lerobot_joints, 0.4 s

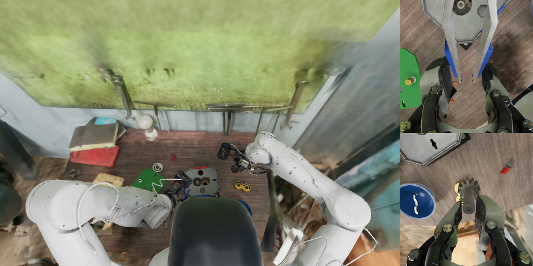R joints 25 -47 -22 -90 6 -24 66, 472 -171 211, 10 24 -97, 93 -36 1, 18. L joints -59 -72 63 -138 -53 18 8, 326 80 193, 40 -34 -85, -65 -76 0, 38. Camera 78 20 1211, 49 -1 -87, 1 -100 2
{"right_j1.pos": 24.5, "right_j2.pos": -46.8, "right_j3.pos": -21.9, "right_j4.pos": -90.3, "right_j5.pos": 5.6, "right_j6.pos": -23.5, "right_j7.pos": 65.6, "right_grip.pos": 15, "left_j1.pos": -58.8, "left_j2.pos": -72.2, "left_j3.pos": 63.4, "left_j4.pos": -137.5, "left_j5.pos": -53.2, "left_j6.pos": 18.5, "left_j7.pos": 8.1, "left_grip.pos": 32}

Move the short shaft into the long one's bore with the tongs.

{"right_j1.pos": 23.7, "right_j2.pos": -52.6, "right_j3.pos": -20.9, "right_j4.pos": -93.7, "right_j5.pos": 7.0, "right_j6.pos": -15.3, "right_j7.pos": 64.9, "right_grip.pos": 0, "left_j1.pos": -61.8, "left_j2.pos": -74.5, "left_j3.pos": 63.4, "left_j4.pos": -137.3, "left_j5.pos": -55.1, "left_j6.pos": 15.6, "left_j7.pos": -3.8, "left_grip.pos": 29}
